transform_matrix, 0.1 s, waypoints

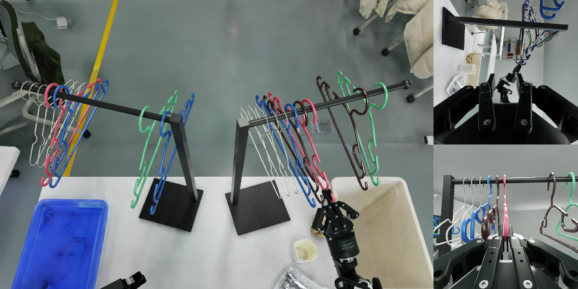R 445 -302 432, 84 30 46, 34 -94 0, 6. L 238 191 337, 58 -82 -5, 9 0 100, 39. Camera 159 -25 1223, 48 2 -88, 2 -100 -1
right matrix: -0.428 0.341 0.837 0.445 -0.159 -0.940 0.302 -0.302 0.890 -0.004 0.457 0.432; gripper: 0.006
left matrix: 0.813 0.089 0.575 0.238 0.578 -0.001 -0.816 0.191 -0.072 0.996 -0.052 0.337; gripper: 0.039

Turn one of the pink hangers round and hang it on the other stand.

right matrix: -0.421 0.337 0.842 0.445 -0.152 -0.942 0.300 -0.302 0.894 -0.002 0.448 0.432; gripper: 0.000
left matrix: 0.813 0.089 0.576 0.239 0.578 0.002 -0.816 0.191 -0.074 0.996 -0.050 0.337; gripper: 0.040
